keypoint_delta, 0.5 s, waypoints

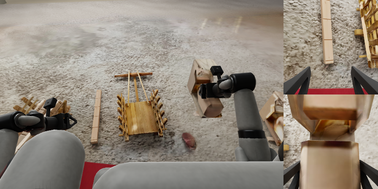R 334 500 491, -4 80 60, 100 1 5, 80. L -335 566 353, 28 80 53, 92 -38 8, 59. Base. Camera 770, 0 72 69, 100 0 0

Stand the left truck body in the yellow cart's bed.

R500500500541501502459500498 L500500500504498500496502499 B482516501
